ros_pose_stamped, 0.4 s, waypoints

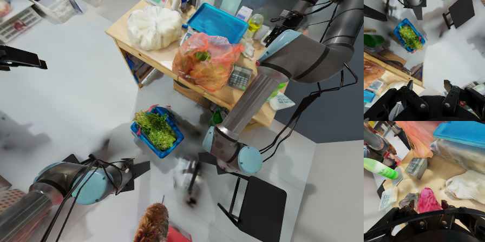R 603 -675 105, -39 28 -88, 92 7 -39, 82. L 370 378 346, 48 0 -88, 2 100 1, 88. Camera 70 1 650, 26 -10 -96, -15 -99 6
right_pose: {position: {x: 0.6026, y: -0.6747, z: 0.1054}, orientation: {x: -0.681, y: -0.688, z: 0.040, w: 0.247}}
right_gripper: {position: 0.0818}
left_pose: {position: {x: 0.3699, y: 0.3784, z: 0.3462}, orientation: {x: 0.013, y: 0.968, z: 0.004, w: 0.249}}
left_gripper: {position: 0.0876}

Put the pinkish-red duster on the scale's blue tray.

right_pose: {position: {x: 0.5760, y: -0.6514, z: 0.0401}, orientation: {x: -0.687, y: -0.683, z: 0.035, w: 0.245}}
right_gripper: {position: 0.0819}
